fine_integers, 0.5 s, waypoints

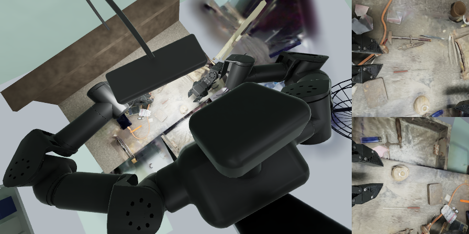R 248 -83 117, -12 42 -90, 95 30 1, 37. L 358 155 119, 5 -34 -94, -99 -15 0, 24. Camera 129 91 854, 7 -4 -100, -44 -90 0
24826,-8285,11727,-16280,-22283,-3881,3740,35831,15534,11869,21886,-18846,3798,2383

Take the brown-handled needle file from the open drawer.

done
